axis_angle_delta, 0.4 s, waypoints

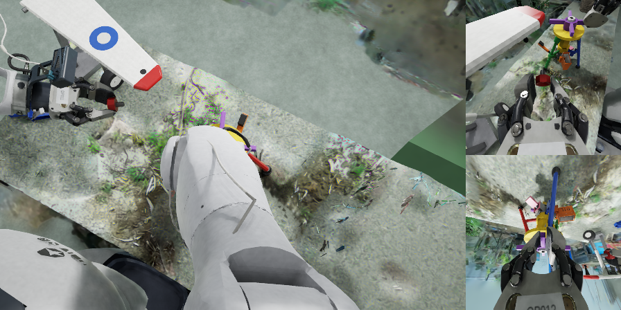R 373 -69 187, 23 10 -97, -39 92 0, 9. L 397 185 189, 48 -81 -34, -86 -51 0, 28. Camera 176 -213 956, 30 17 -94, 48 -88 0

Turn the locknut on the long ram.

right position: -0.6 2.3 -0.1; rotation: -0.02 -0.02 -1.00 21.8; gripper: 0.0
left position: 0.0 0.0 0.0; gripper: 0.0
